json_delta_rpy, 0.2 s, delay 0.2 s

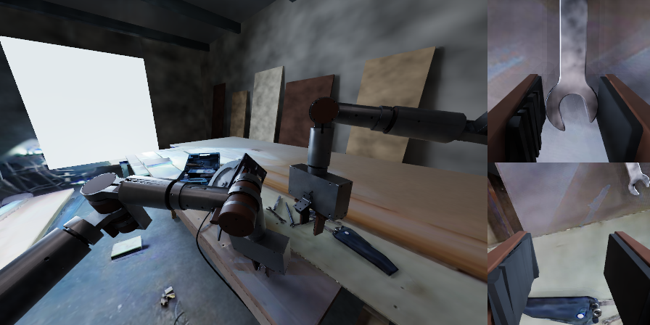R 499 -175 153, 0 0 -100, 91 42 0, 38. L 485 -50 27, 23 -15 -96, -55 -84 0, 28. Base. Camera 132 -2 437, 96 0 -29, 0 -100 -2

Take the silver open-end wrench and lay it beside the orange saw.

{"right": {"grip": 0.51}, "left": {"position": {"x": -0.9, "y": 0.1, "z": -1.0}, "grip": 0.00}}
